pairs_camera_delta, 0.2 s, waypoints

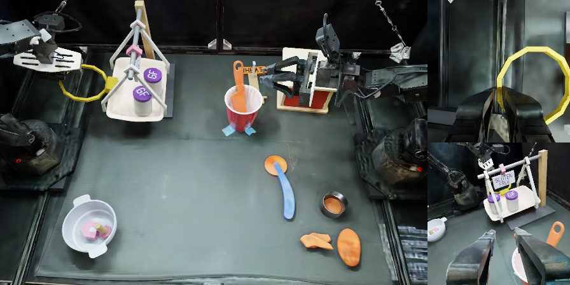R 115 -148 740, -95 -16 27, 30 -69 66, 22. L -412 -172 906, -13 21 97, 99 5 12, 6. Camera 812, 0 -52 -85

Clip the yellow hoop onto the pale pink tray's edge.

R: position x=+0 y=+0 z=+0 rotation rx=-0.1 ry=+0.1 rz=+0.1 grip=+1 | L: position x=-2 y=+4 z=+6 rotation rx=+0.0 ry=+2.1 rz=-1.1 grip=-6
